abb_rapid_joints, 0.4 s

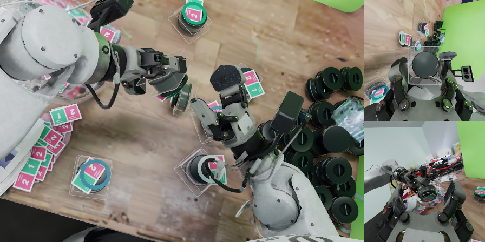R joints -104 -85 77 -101 -69 -35 -17, 381 -34 257, 75 59 31, 66 -62 -42, 109. L joints 55 -59 -50 -91 -10 18 -57, 415 26 203, 11 -82 -57, -3 -57 82, 78. Camera 148 201 861, 25 -28 -92, -8 -96 27
T_ROB_R: MoveAbsJ [-103.6,-84.8,77.3,-100.5,-69.5,-35.0,-16.8], vmax, fine, tool0;
T_ROB_R: g_MoveTo 109.3;
T_ROB_L: MoveAbsJ [55.1,-58.6,-50.3,-91.2,-10.0,17.8,-56.9], vmax, fine, tool0;
T_ROB_L: g_MoveTo 77.8;

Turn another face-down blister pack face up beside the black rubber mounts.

T_ROB_R: MoveAbsJ [-102.4,-86.0,76.5,-99.6,-70.1,-34.2,-16.5], vmax, fine, tool0;
T_ROB_R: g_MoveTo 109.9;
T_ROB_L: MoveAbsJ [52.7,-62.4,-55.6,-82.6,-21.9,20.9,-64.3], vmax, fine, tool0;
T_ROB_L: g_MoveTo 37.2;
